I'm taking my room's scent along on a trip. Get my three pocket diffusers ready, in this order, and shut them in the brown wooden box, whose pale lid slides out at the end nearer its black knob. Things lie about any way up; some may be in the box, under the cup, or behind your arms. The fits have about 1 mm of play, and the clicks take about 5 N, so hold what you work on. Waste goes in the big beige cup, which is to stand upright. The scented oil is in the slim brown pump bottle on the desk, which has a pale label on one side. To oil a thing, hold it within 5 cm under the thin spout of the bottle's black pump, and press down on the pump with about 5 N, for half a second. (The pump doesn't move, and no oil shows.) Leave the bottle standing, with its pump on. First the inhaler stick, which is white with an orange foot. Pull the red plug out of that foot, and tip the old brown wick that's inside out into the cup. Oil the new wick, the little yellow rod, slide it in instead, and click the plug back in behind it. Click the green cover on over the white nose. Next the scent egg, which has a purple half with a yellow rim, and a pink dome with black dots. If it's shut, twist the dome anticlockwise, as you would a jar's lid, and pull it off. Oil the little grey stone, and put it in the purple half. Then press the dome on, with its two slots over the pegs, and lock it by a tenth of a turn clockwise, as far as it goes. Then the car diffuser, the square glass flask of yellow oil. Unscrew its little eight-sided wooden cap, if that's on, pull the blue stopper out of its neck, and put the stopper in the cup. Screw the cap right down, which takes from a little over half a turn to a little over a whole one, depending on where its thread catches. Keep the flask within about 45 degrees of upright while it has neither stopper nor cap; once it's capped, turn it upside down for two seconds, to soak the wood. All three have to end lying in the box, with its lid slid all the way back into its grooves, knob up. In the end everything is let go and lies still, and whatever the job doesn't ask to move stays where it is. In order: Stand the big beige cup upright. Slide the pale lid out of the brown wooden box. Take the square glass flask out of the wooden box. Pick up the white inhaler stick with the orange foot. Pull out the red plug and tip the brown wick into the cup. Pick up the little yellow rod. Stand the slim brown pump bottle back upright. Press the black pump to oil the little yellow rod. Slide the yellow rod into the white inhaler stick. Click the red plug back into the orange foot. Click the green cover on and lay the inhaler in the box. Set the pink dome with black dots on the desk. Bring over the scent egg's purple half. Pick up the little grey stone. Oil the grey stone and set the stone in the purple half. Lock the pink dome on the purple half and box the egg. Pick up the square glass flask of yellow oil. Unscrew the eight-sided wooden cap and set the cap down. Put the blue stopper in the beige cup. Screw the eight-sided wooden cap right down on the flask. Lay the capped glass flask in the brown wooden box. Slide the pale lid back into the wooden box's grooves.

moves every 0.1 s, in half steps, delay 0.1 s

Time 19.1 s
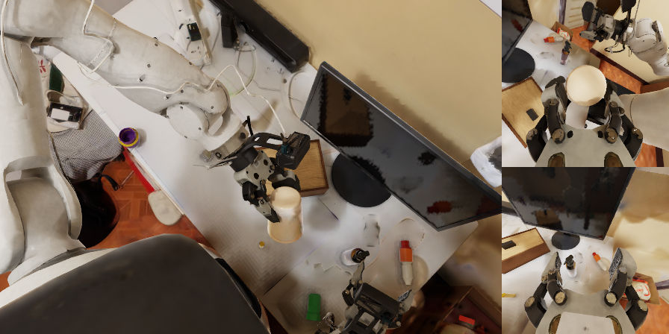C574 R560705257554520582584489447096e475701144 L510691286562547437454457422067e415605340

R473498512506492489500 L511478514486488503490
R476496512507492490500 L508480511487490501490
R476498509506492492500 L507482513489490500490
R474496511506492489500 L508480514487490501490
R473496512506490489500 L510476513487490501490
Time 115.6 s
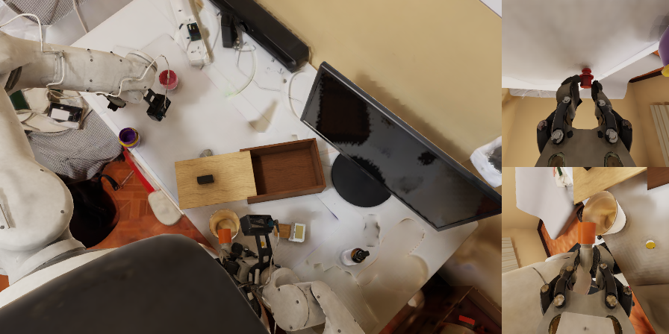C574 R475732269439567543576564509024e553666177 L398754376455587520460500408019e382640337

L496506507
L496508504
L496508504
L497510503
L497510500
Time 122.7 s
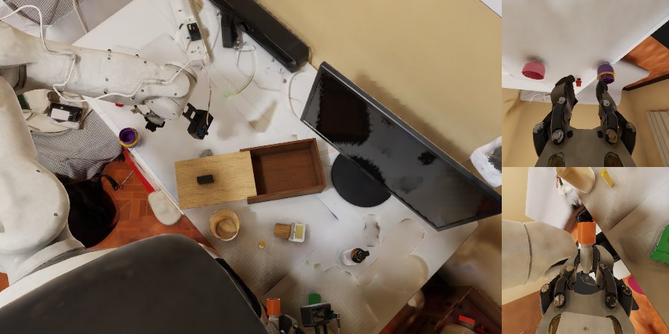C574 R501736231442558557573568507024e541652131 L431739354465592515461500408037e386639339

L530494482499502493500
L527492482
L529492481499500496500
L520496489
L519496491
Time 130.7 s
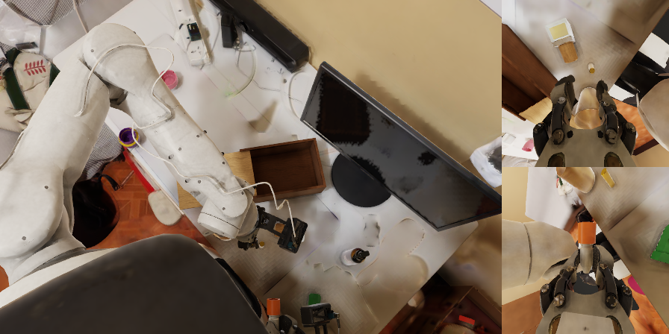C574 R501736231441558557573568507024e541652131 L497740278526596490460501408037e433648341

L495506491497498497500
L496506490497500494500
L493508490
L493506490497500497500
L496506490497500494500
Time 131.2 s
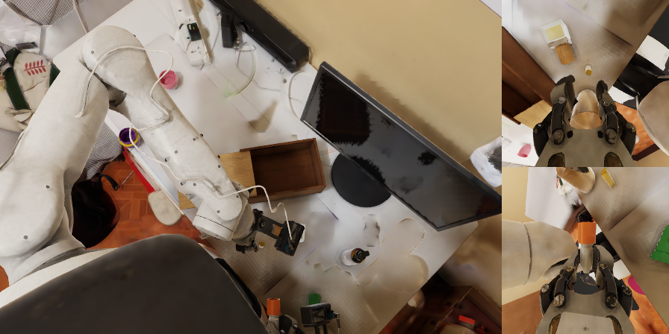C574 R501736231441558557573568507024e541652131 L497741276529595488460501408037e432649341

L495506491
L493506493
L496502496
L499500496
hold
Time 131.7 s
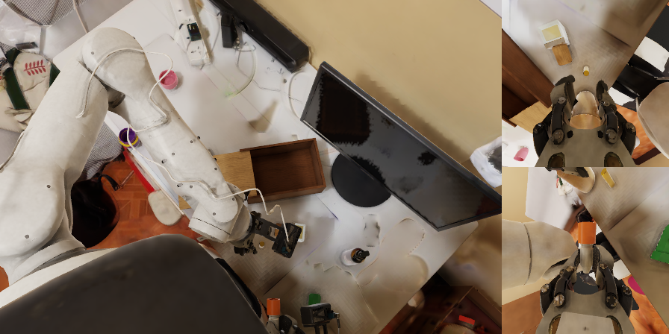C574 R501736231441558557573568507024e541652131 L496742275531594488460501408037e432650341

Le492508500
Le492508500
hold
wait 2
L501510499
L504520499
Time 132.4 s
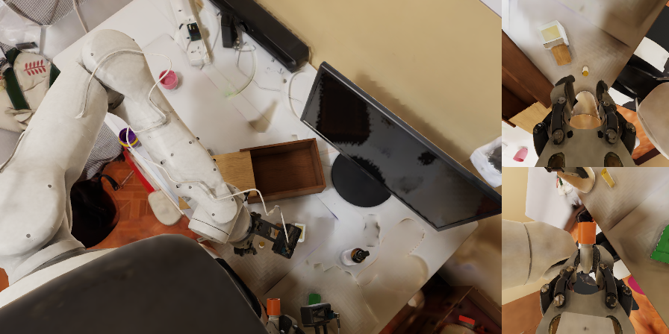C574 R501736231441558557573568507024e541652131 L496742275531594487460501408037e431651340

L504518499
L503518497
L506518497
L506520497
L506520497
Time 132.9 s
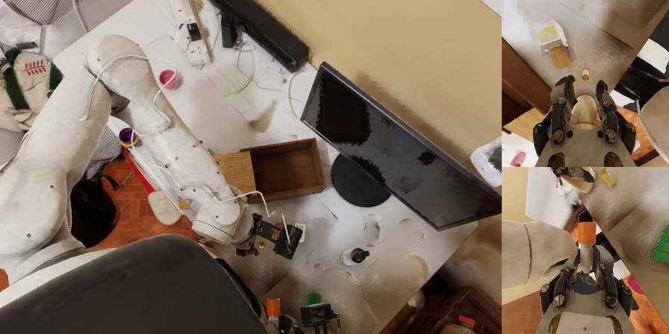C574 R501736231441558557573568507024e541652131 L497746275531594487460501408037e432654339

L503516497
L503514497
L506514497
L504514499
L503512497
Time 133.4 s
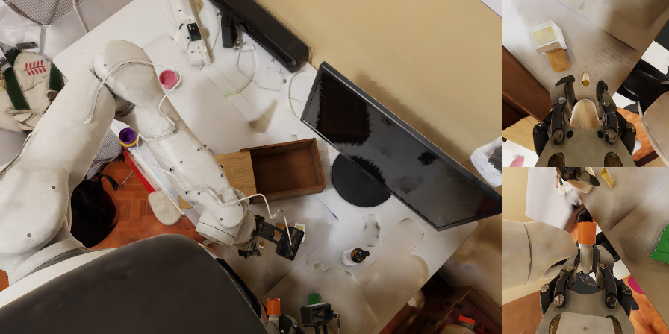C574 R501736231441558557573568507024e541652131 L498750274531594487460501408037e434655338

L503512497
L503512497
L501508499
L501508499
L503510497
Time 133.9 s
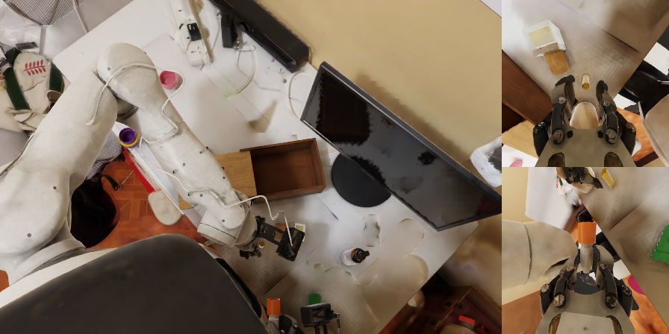C574 R501736231441558557573568507024e541652131 L499752274531594487460501408037e434657338

L503512497
L503512497
L503510497
L503510497e497514494
L503510497e497514494
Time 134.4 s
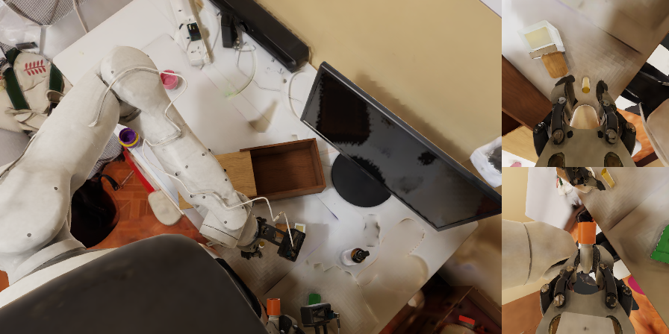C574 R501736231441558557573568507024e541652131 L500754274531594487460501408037e435658337

L501508499500498500463
L503504500500500500463
L504500499500500500476
L503500500500500500488
L501500499500500500488
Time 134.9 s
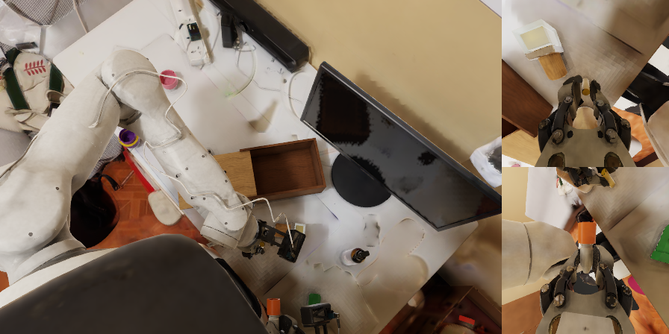C574 R501736231441558557573568507024e542652132 L500755273531594487460501408013e435659336

L503500500500500500488
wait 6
R493500510497500500490 L500492500
R488498520493498498490 L500486500
R481494526492496500490 L500480500
R485492525493498498490 L500482503
R484492524493498498490 L501482501
R482492525493496498490 L501480501
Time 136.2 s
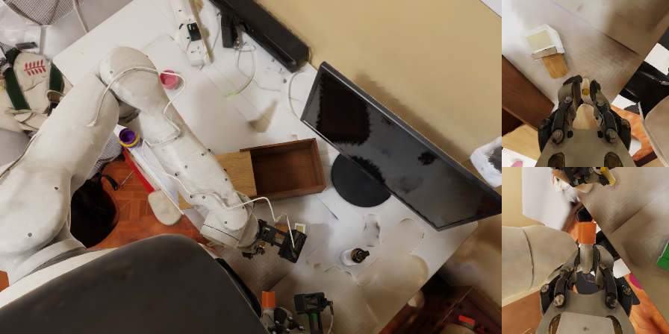C574 R498736235442562552574567502024e544654136 L500752273530594487460500408013e435658337

R482492528493496498490 L501480501
R484492527493496498490 L500480503
R484492527492496500490 L500480503
R482492528492498500490 L501478501
R484494527493498498490 L501478501
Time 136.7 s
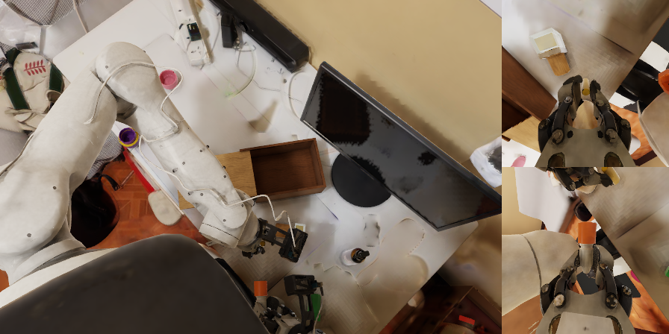C574 R494735241441567546574567498024e548656143 L500748273530594487460500408013e434656338

R488494520494496497490 L501484501
R487494521493496498490 L501492501
R493496515 Le492506500
R497498508e498510504 Le492506500
Re496506496 L496500498
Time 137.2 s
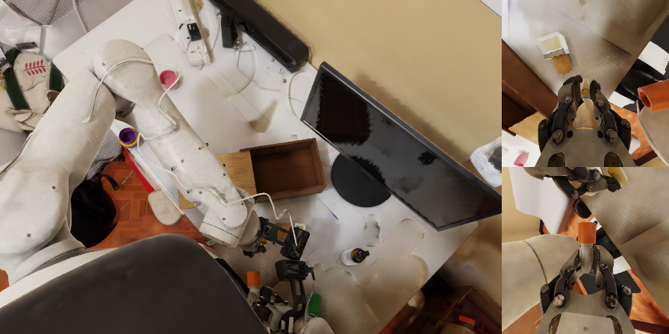C574 R491734245441569541575566497024e551658150 L501745274531594488460501408013e434655338

L496500498
hold
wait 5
R494498508501500501490 L500496511500500497490
R488496517501500504490 L501490521500502494490
R483492519503498506490 L502486528503502494490
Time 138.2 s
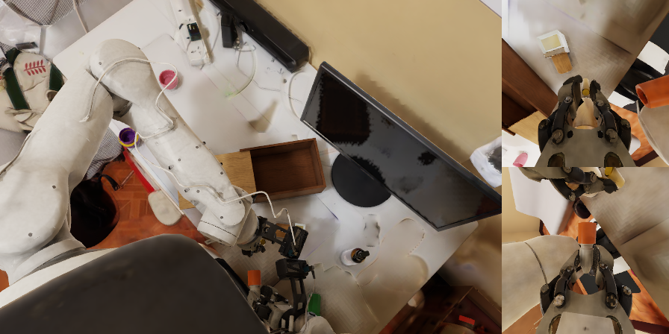C574 R491734246441569541575566497024e550659150 L500745274531594487460501408013e433656339

R484494518503498506490 L504486527503500494490
R484494518503498506490 L502488526503502494490
R483494519501500507490 L501488530503502494490
R481492521501500507490 L502486531503502494490
R481494518503498506490 L502486531503502492490
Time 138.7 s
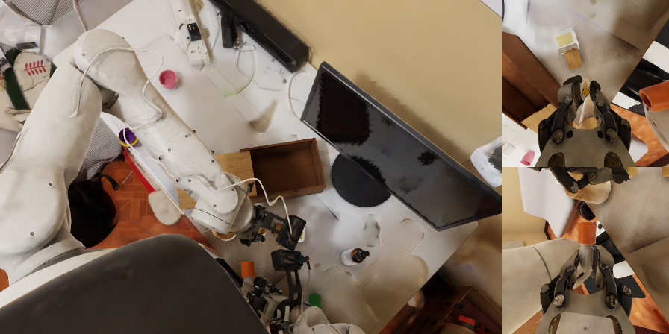C574 R487732251437565542571570498024e551662155 L500741281536593488458504409013e427652341

R483494519503498506490 L502486528503502492490
R481494521501498507490 L499486528503502494490
R481492521501498507490 L502484531503502494490
R486494514 L502488526
R486494514503498506490 L502490526502502496490
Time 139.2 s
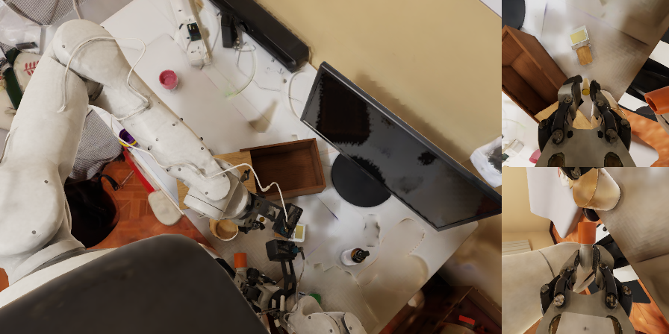C574 R483731256433562542568574500024e551664160 L500738287541591489457509410013e420648343

R484496518503498506490 L502488526503502494490
R484496521503500506490 L502486531504500493490e469496502
R484494521503500506490e493520513 L502486528502502493490e469496502
R484494518503498509490e493520513 L499486528500502494490
R484496518503498509490 L501486530503502494490
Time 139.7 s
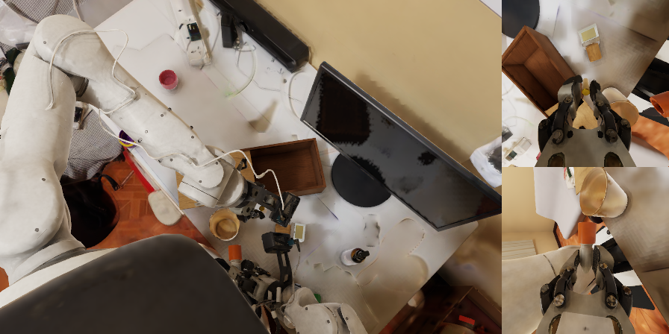C574 R480730260430558543564577501024e551667163 L500735293545589489455512411013e414646344

R484496518501498507490 L505484531504502493490
R486496514 L505488523
R488498514503498506490 L502488523502500496490
R491502514503498509490 L504486527502502493490
R493504515503500509490 L504484533503502492490
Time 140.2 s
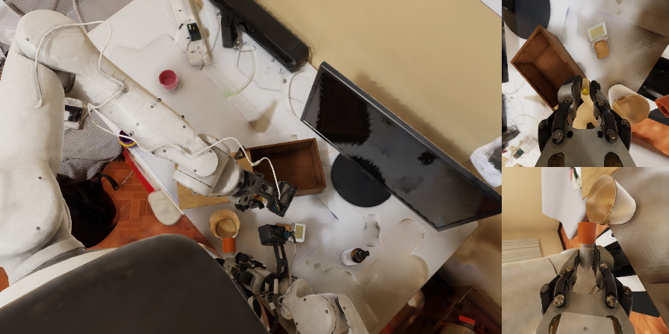C574 R477730264427553543560580504024e550670167 L500732299548587490454515413013e409644344

R493504515503500509490 L502484531503502494490
R491502517503498509490 L501486530503502494490
R493504518503498509490 L504484530503500494490
R494504517503498509490 L502484531503500494490
R494502511501500507490 L504488524503502494490
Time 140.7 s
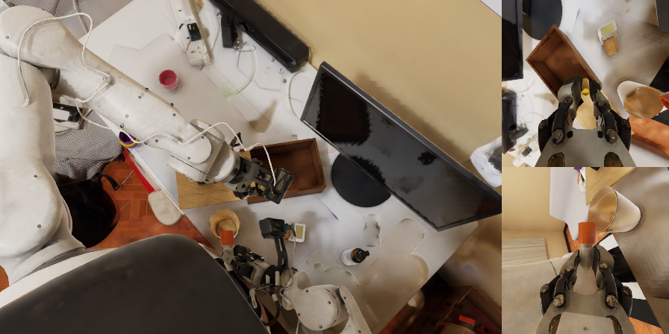C574 R476731268423546543554584506024e549673171 L500729305552585491453519414013e403641344

R496500504 L504488527503502494490
R496498501 L504486530502502493490
L503484535502500493490
L503484535503500494490
L505484534504500493490
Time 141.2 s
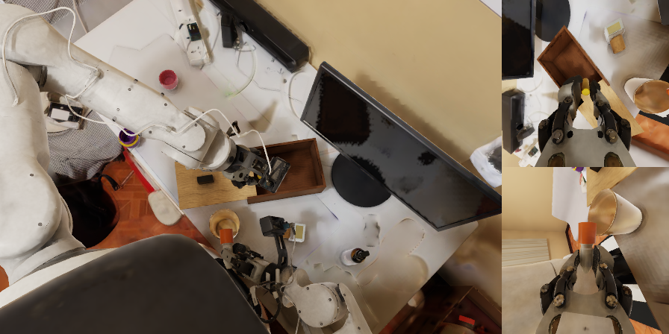C574 R475731269422545543552585506024e548674172 L500726311556582490452523415013e398639343

L505484534504500493490
L504486533503502494490
L504486530503500494490e480502494
L504488527503500494490e482502495
L499492523
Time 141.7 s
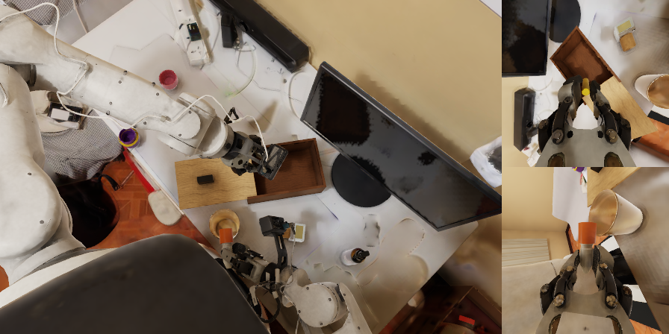C574 R475731269422544543552585506024e548674172 L501722317560579491452528417013e393638342

L499492523502500496490
L502490523
L502492520502500496490
L505490520
L502492520
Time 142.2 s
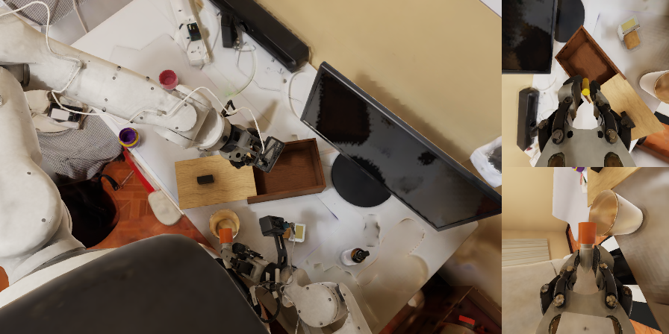C574 R475731269422544543552585506024e548674172 L501721321562578491452529417013e391637341

L504492518502500496490
L504492516
L501494516
L503492514503500497490
L503492514
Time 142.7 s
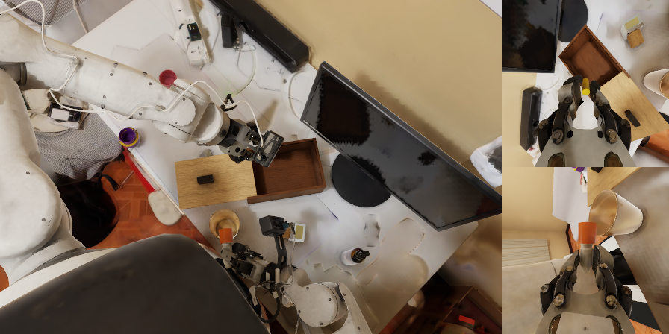C574 R475731269422544543552585506024e548674172 L501719324563577491452531418013e390637340

L503492514
L504492516500500497490
L502492517
L502494517502500496490
L504492516
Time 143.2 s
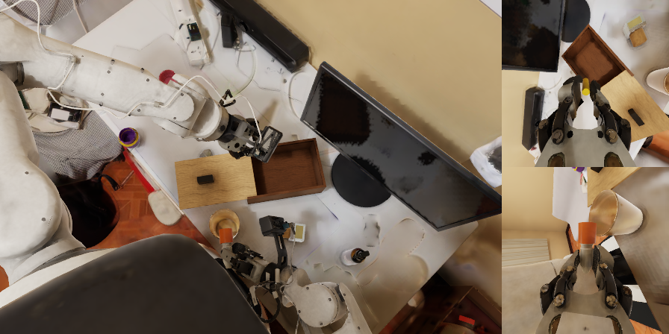C574 R475731269422544543552585506024e548674172 L501718326565576491452532418013e388636340

L500494514
L501496510
L503496509
L503496506
L503496506
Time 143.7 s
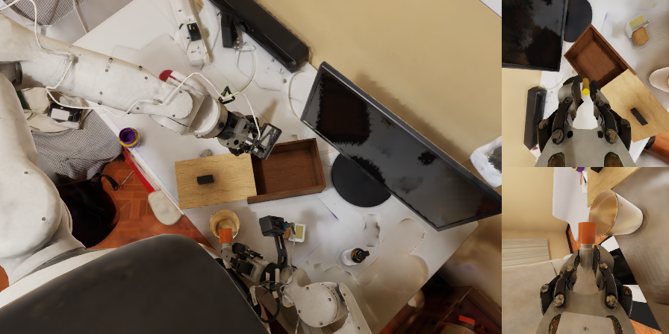C574 R475731269422544543552585506024e548674172 L501718327565575491452533419013e388636340

L503498506
L503498506
L503498506
L503498506
L503498506
L501498501
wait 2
R500500500493500498490
R500500500486500497490
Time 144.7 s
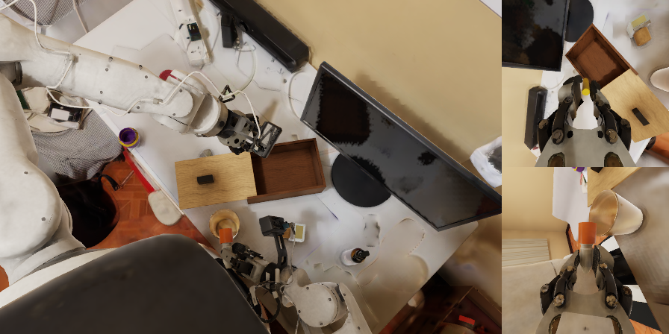C574 R475731269422545543552585505024e549674172 L501717328566575492452533419013e388636340

R500494503476498495490
R498492504469498496490
R500490508468498495490
R503494509466500494490
R503492509468500495490
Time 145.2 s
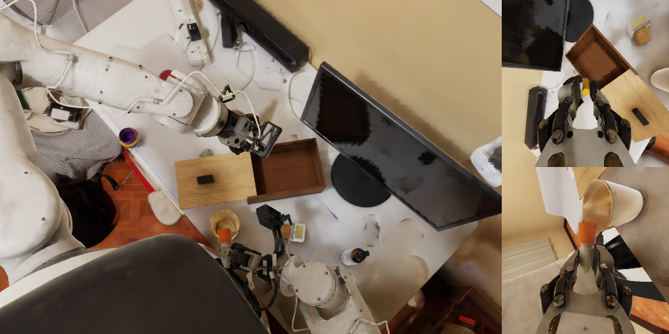C574 R474730269423557529554582483024e550671180 L501717328566575492452533419013e388636340

R503492509468498495490
R503494511468498495490
R503492514468500495490e490496554
R503494514466500494490e487496556
R500492517468500495490
